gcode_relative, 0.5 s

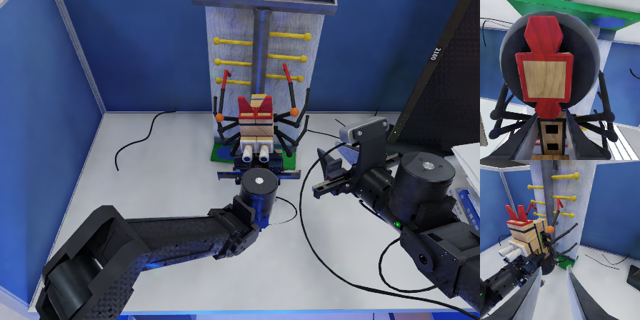R 389 -179 267, 90 39 -21, 39 -92 -1, 36. L 489 -65 162, 98 -15 -11, 13 98 -12, 31. Camera -2 2 703, 65 -3 -76, -3 -100 1

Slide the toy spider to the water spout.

T1 G91 G1 X0.0 Y0.0 Z0.0 A0.0 B0.0 C0.0 S36.1
T2 G91 G1 X20.4 Y-3.5 Z-14.7 A-0.1 B-0.1 C-0.1 S0.0
